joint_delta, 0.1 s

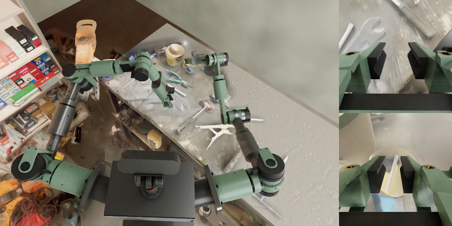R joints 161 -86 -84 -52 10 77 -4, 816 -174 51, 67 20 -72, 29 -96 0, 21. L joints -14 84 -18 -79 -101 80 1, 424 -53 147, -1 -35 -94, -100 2 0, 31. Camera -161 -46 1072, 49 0 -87, 3 -100 2

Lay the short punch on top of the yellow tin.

R505501501496500510501501 L500500500500500500500502
